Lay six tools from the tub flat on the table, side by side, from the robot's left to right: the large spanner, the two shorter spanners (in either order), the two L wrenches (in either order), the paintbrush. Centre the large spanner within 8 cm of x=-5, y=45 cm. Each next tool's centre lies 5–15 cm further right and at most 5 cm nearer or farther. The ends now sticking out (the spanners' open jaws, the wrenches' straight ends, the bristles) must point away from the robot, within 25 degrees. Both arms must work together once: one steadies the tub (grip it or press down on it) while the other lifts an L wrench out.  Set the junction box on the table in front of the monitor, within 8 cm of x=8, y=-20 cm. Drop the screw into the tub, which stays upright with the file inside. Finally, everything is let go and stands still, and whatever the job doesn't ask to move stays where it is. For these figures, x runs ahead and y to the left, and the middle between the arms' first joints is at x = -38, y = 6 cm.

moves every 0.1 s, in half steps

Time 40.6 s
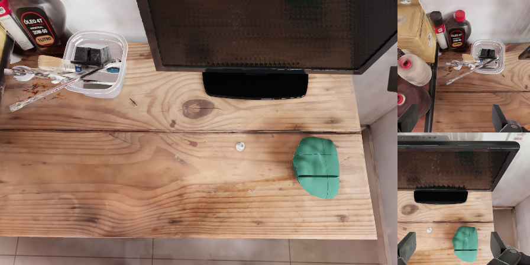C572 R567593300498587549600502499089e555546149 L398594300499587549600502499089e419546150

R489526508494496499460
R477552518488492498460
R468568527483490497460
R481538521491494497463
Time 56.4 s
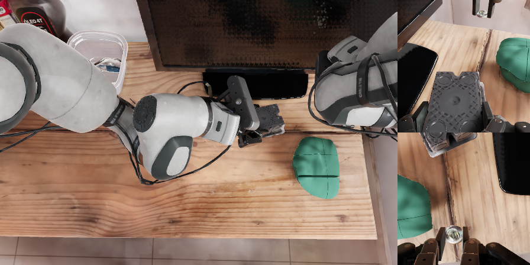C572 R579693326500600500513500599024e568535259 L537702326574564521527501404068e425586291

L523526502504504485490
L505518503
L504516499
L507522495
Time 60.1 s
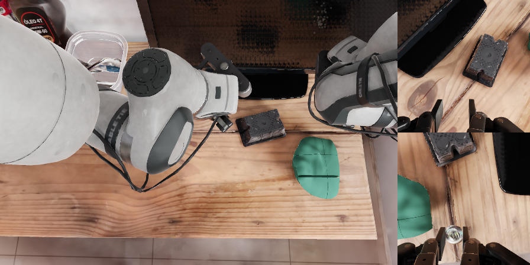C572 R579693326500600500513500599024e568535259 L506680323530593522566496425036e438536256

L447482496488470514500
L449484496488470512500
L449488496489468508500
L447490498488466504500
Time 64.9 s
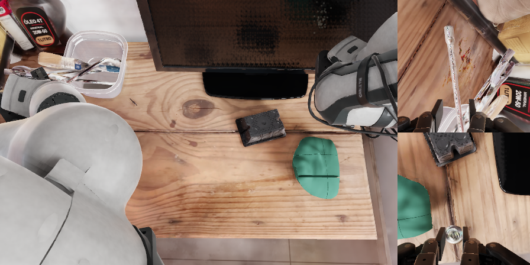C572 R579693326500600500513500599024e568535259 L408682334457578546461438568036e469551245

L485508496504486501500
L489506496502490500500
L491504495
L493502495
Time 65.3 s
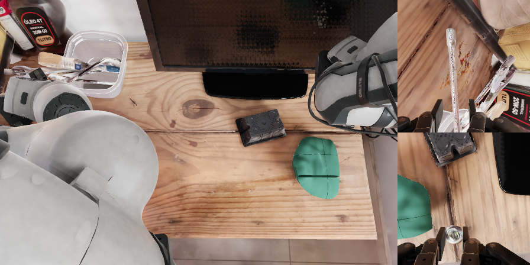C572 R579693326500600500513500599024e568535259 L407683334454576545457436564036e472554244

L495502495
L497502494
L497502494
L497502494
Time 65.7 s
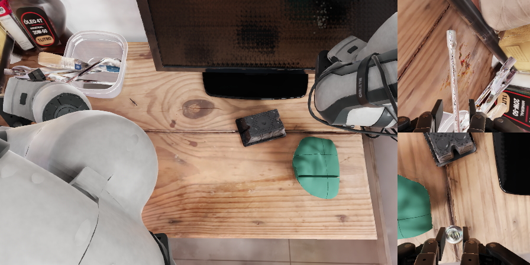C572 R579693326500600500513500599024e568535259 L406683334453576545457436564036e472554245

hold
hold
hold
L487526510502492500500
L475552520502482500500
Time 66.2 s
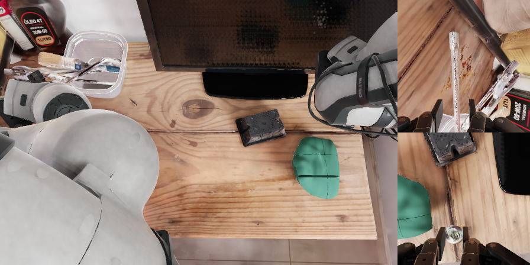C572 R579693326500600500513500599024e568535259 L404686334452577543454436562036e472556246

L474554525500484500500
L483538523500492500500
L486524514
L482524511
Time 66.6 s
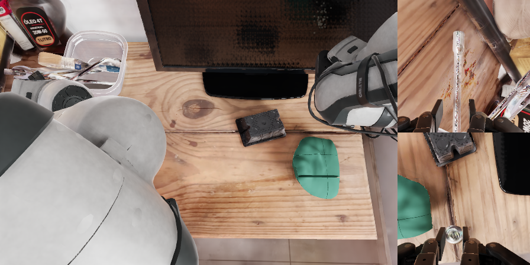C572 R579693326500600500513500599024e568535259 L400694338449577540450437559036e473564254

L486522514
L494514511
L497508507
L497506505
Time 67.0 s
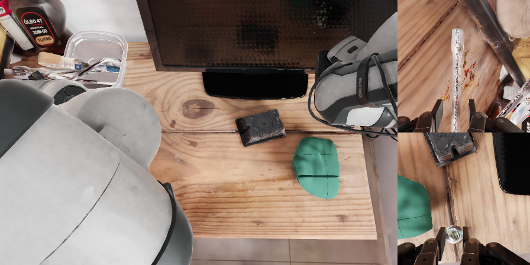C572 R579693326500600500513500599024e568535259 L399697339449577540450437559036e472566257

L496502503
L498502502500502500465
L500500502500502500465
L500500502500500500468
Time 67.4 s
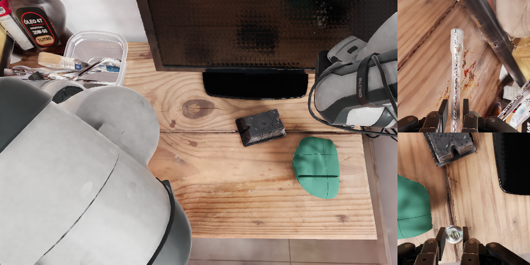C572 R579693326500600500513500599024e568535259 L399697340450577540451436559017e471567258

L500500500500500500479
L500500500500500500489
L500500500500500500489
L500500500500500500489
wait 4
L510490486500490500490
L520482472500478500490
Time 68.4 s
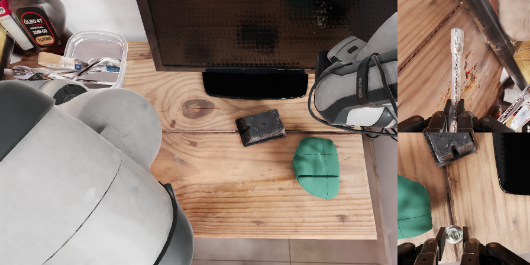C572 R579693326500600500513500599024e568535259 L399696338448577537447437557011e473566255

L522456476500482502490
L516438485503490504490
L495422495
L494416501
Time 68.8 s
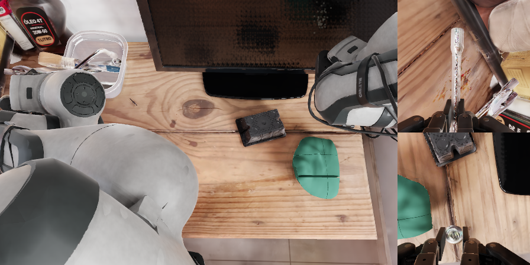C572 R579693326500600500513500599024e568535259 L402684335444576534444436552011e480563240

L502414502
L501416496
L501452496
L502486498
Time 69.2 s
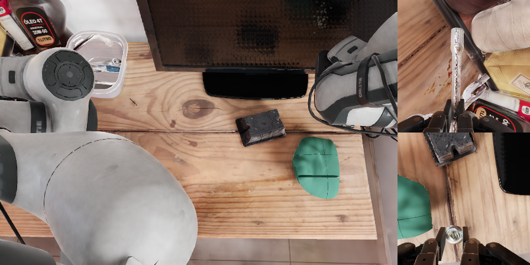C572 R579693326500600500513500599024e568535259 L402670335445576534444436552011e479556230

L496504503
L495498507
L501498504
hold
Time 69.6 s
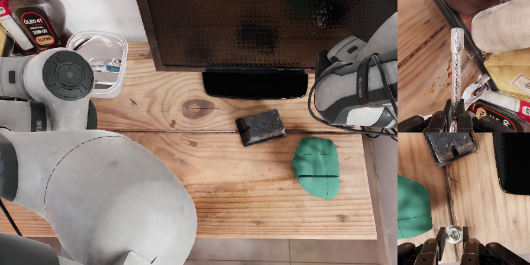C572 R579693326500600500513500599024e568535259 L402671335445576534444436552011e479556231

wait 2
L511502492490514504490
L520504487481526509490
L527504481479530509490
L525502482480530511490
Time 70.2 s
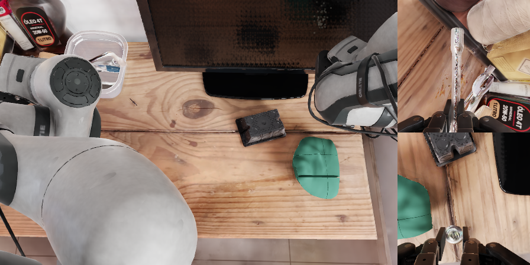C572 R579693326500600500513500599024e568535259 L406672332446577534460441570011e479554228

L523502482479528509490
L523504482477528510490
L523504482477528510490
L523504482480528511490
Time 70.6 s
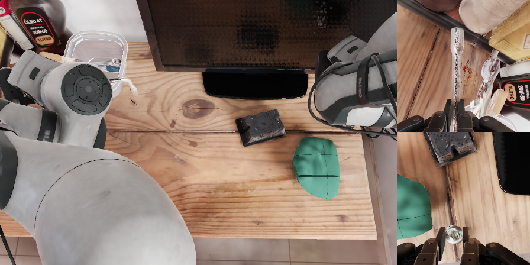C572 R579693326500600500513500599024e568535259 L412673329447578534482451585011e478552224

L525504480480530511490
L525504480478530512490
L523502482477528510490
L521502482479528509490
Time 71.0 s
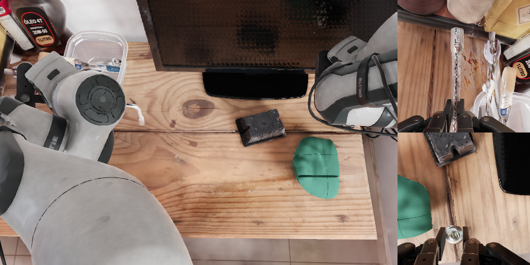C572 R579693326500600500513500599024e568535259 L417674325448579533507465593011e477550220

L523504482479528509490
L523506480480528511490
L524508484478528512490
L524510484477528510490
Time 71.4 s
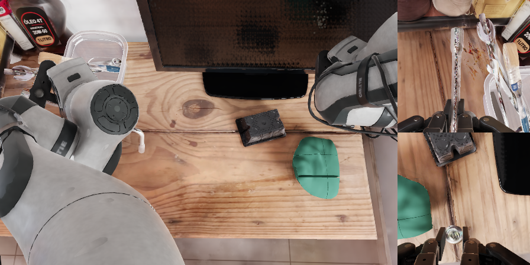C572 R579693326500600500513500599024e568535259 L421675322448579533527479594011e476548218

L524512486477528510490
L526514486477530510490
L526518486480530511490
L526520486480528511490
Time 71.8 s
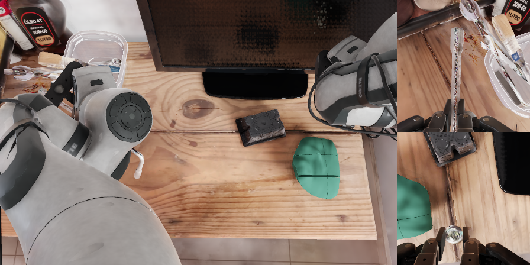C572 R579693326500600500513500599024e568535259 L427678319449580531549497587011e475547217

L524522488478528512490
L525522490477528510490
L523526492477528510490
L523528490477528510490
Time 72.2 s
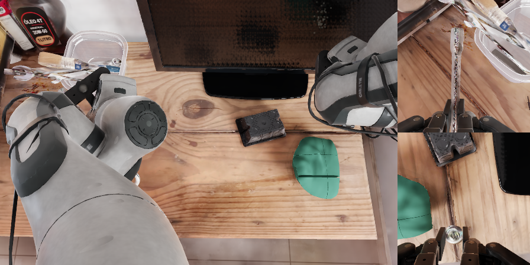C572 R579693326500600500513500599024e568535259 L433684316449581530569518570011e475547219

L525530492480528511490
L525530494480528511490
L523534494478528512490
L524536496478528512490
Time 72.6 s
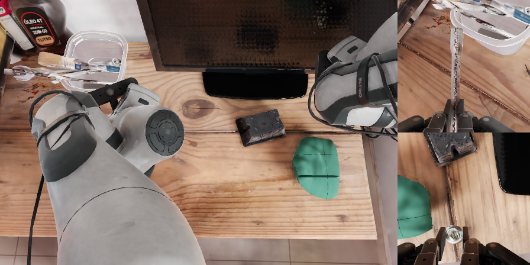C572 R579693326500600500513500599024e568535259 L438690314448581528579532552011e476549221

L524536496478528512490
L523538494480530511490
L523538494480530511490
L522538496478528512490
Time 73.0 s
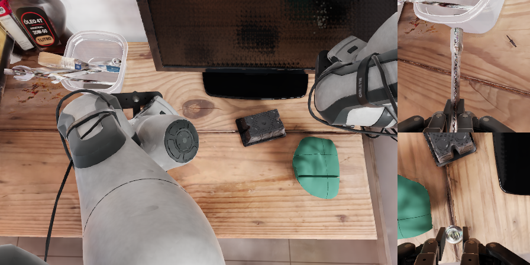C572 R579693326500600500513500599024e568535259 L443698313447581527585547524011e478553226

L524538498478528512490
L526536498478528512490
L524536496480528511490
L521534494480526511490
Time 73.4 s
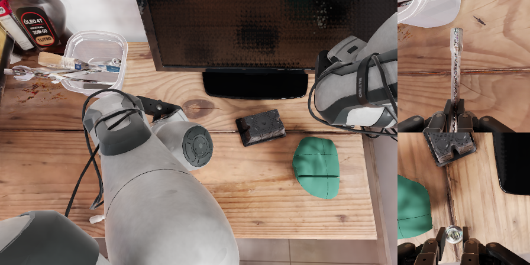C572 R579693326500600500513500599024e568535259 L448705312447580526583555500011e480557230

L514522498487516506490
L504520501496504503490
L498520500
L500524500
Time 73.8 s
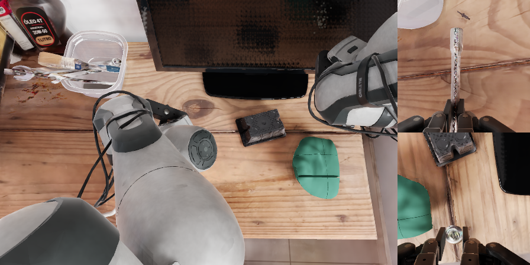C572 R579693326500600500513500599024e568535259 L450711311446580526581558491011e481561232

L502520500
L500514502
L500510502
L500512500
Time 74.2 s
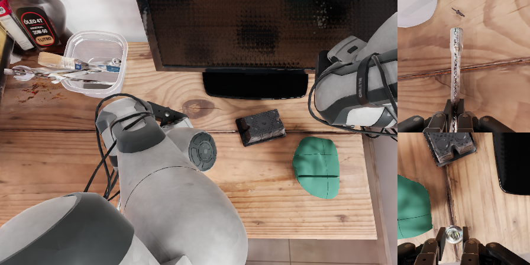C572 R579693326500600500513500599024e568535259 L450714311446580526581558491011e483563233

L502512500
L500514500
L500508502
hold
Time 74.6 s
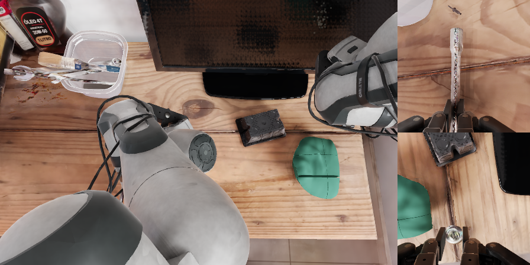C572 R579693326500600500513500599024e568535259 L450716311446580526581558491011e483565234

L502500500500500498516
L502500500500500498516
L500500500500498498516
L498500498498498500506
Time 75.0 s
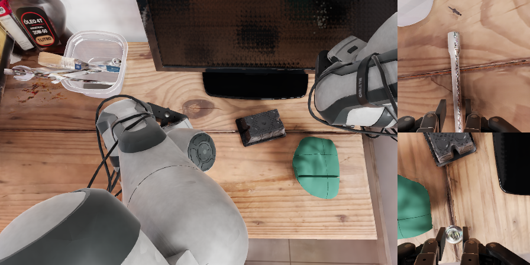C572 R579693326500600500513500599024e568535259 L449715312446580526582557491027e483565234

hold
hold
hold
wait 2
L508458497
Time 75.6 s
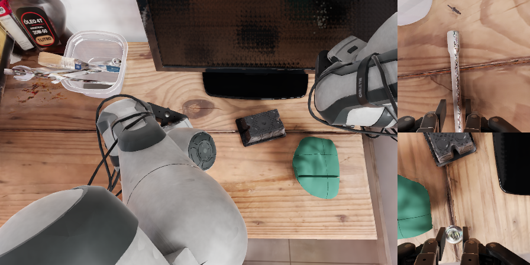C572 R579693326500600500513500599024e568535259 L450715311446580525582557491027e482563234

L515416493502498500500
L504406501504486499527
L485432508504476497527
L472464527506470497523
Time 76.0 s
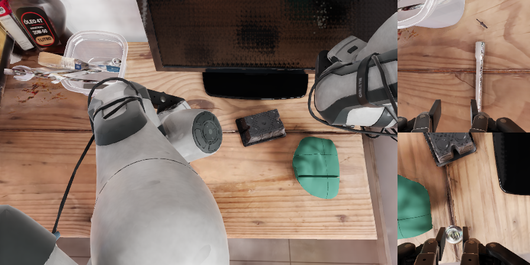C572 R579693326500600500513500599024e568535259 L449699313445581520583556504045e476551231

L472466529507468495514
L474462525508466497500
L473464523507466495500
L474466525507466495500
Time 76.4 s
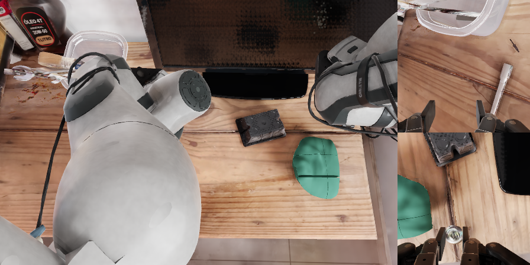C572 R579693326500600500513500599024e568535259 L443692318444582511581552529054e472548235

L474464527507466495500
L474462527506466497500
L474464527505466495500
L474466527507466495500
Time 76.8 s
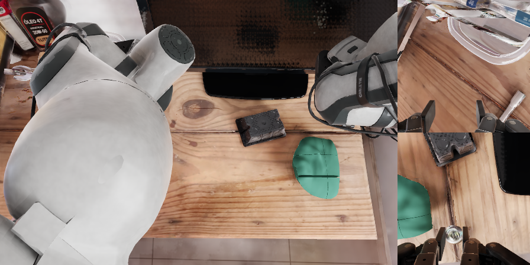C572 R579693326500600500513500599024e568535259 L437684324445584500572547552054e467545239

L472466525507468495500
L476466524508468497500
L476470528507466495500
L477474532507466495500
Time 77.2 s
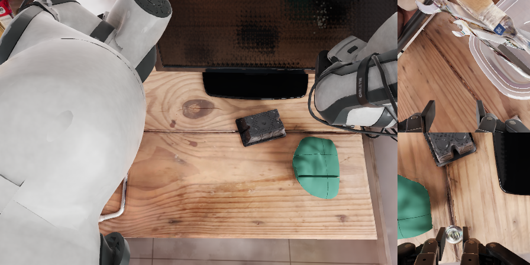C572 R579693326500600500513500599024e568535259 L431677330449586492557540571054e464544243

L475478534507466495500
L477484536506466497500
L480488538506466497500
L480494542507466495500
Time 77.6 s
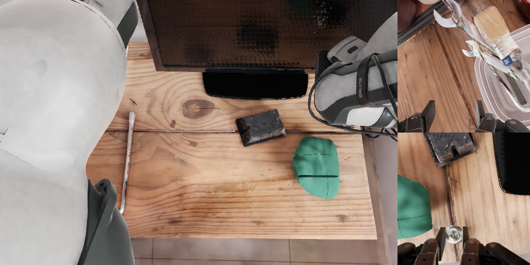C572 R579693326500600500513500599024e568535259 L427674336454588485540536585054e462545249

L480496542507466495500
L479500544507466495500
L483504547507466495500
L486508549507466495500
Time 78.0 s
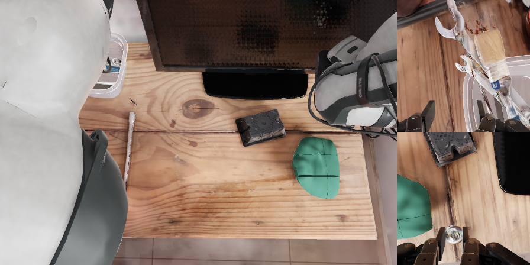C572 R579693326500600500513500599024e568535259 L422673347464591479514528595054e459550258

L484510549505466495500
L493508532504482497500
L494508527504484497500
L496506527506478497500
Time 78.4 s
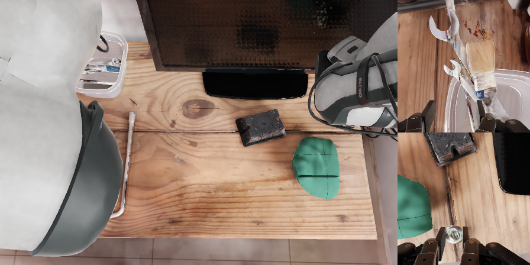C572 R579693326500600500513500599024e568535259 L420675353470593477498524597054e456555264

L487506532504480497500
L491506520502490498500
L500504514502492500500
L500504514502488500500
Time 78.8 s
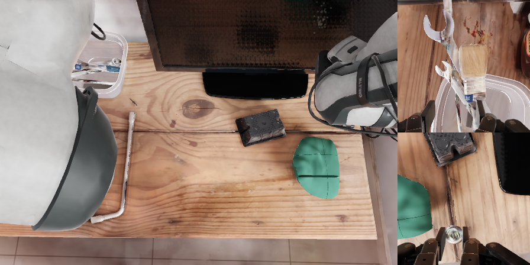C572 R579693326500600500513500599024e568535259 L418676358474593476489522597054e454558268

L493504517502488498500
L493504517502490498500
L496502515502492500500
L500504514502492500500
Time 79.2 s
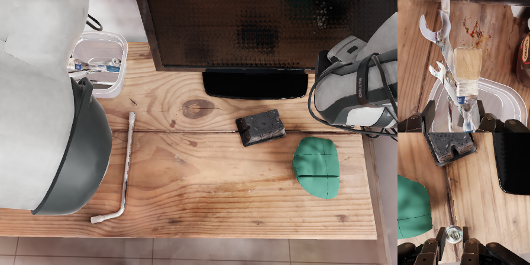C572 R579693326500600500513500599024e568535259 L417676361477594475482521596054e452560271

L498506512502492500500
L495504509
hold
hold
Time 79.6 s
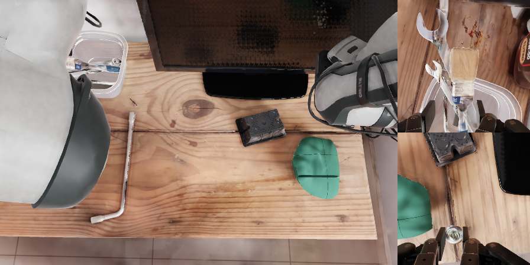C572 R579693326500600500513500599024e568535259 L416676362477594475479520596054e452561272

hold
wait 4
L500522498
L500544498502502500500
L498560498
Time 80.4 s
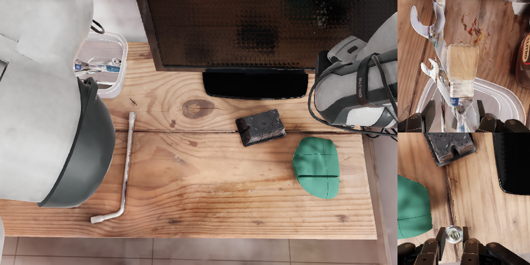C572 R579693326500600500513500599024e568535259 L416682362477594476479520596054e452563273

L496556499
L493542497
L493538495
L493530495
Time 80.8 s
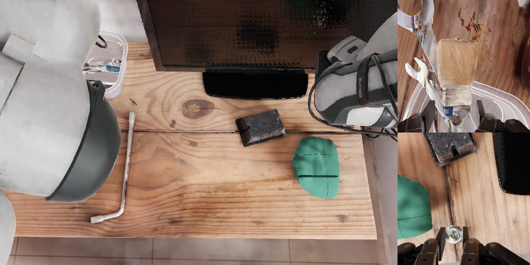C572 R579693326500600500513500599024e568535259 L415691361477594476480520596054e452567275

L495524495
L498514498
L498510498
L498504500
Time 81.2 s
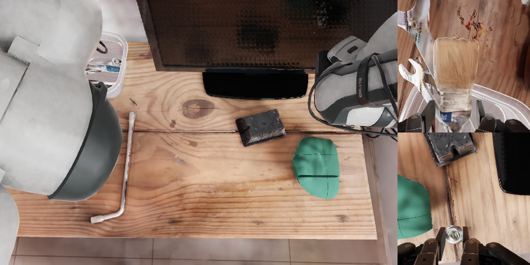C572 R579693326500600500513500599024e568535259 L414695360477594476480520596054e452569276

hold
L500500500500502498460
L500500500500502498460
L500500500500502500460
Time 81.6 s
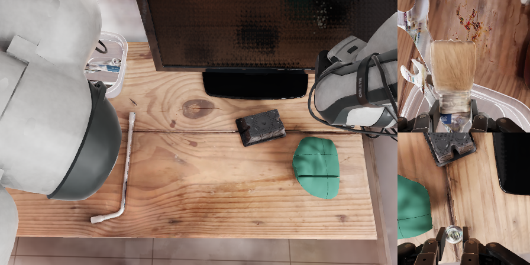C572 R579693326500600500513500599024e568535259 L414694360477594476480520596039e452569276

L500502498500502500460
L500502498500500500462
L500502498500500500462
L500502498500500500462
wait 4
L496476499
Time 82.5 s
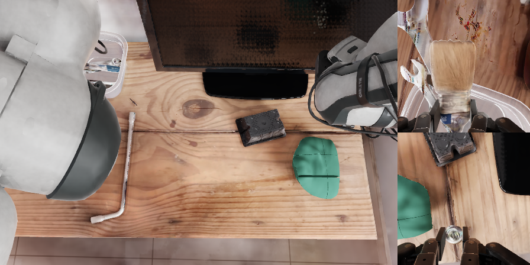C572 R579693326500600500513500599024e568535259 L414694360477594476481519596039e452567275

L493452497
L491414483
L493396471
L496396450
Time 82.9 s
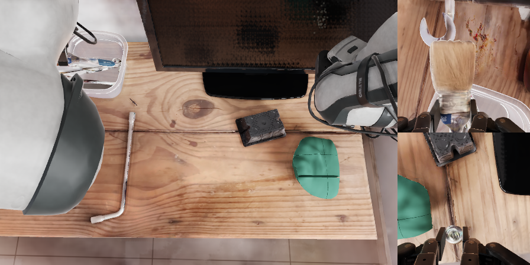C572 R579693326500600500513500599024e568535259 L412681357478594476481520596039e451558271

L497402442
L497406430
L498408425
L499444454
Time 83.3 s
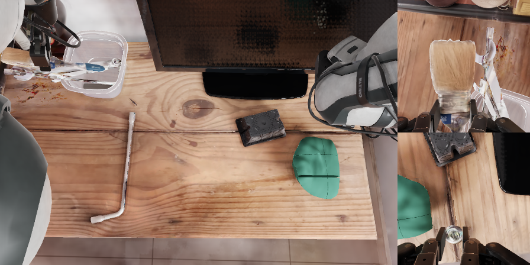C572 R579693326500600500513500599024e568535259 L412660342478595476481520596039e448540255

L498480488
L493502509
L499500508
L501492506
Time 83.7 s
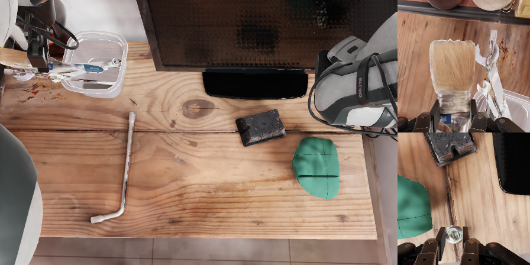C572 R579693326500600500513500599024e568535259 L412660341477594476481519596039e448539253

L498494502
hold
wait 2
L524512486499514494490
L548524472498530488490
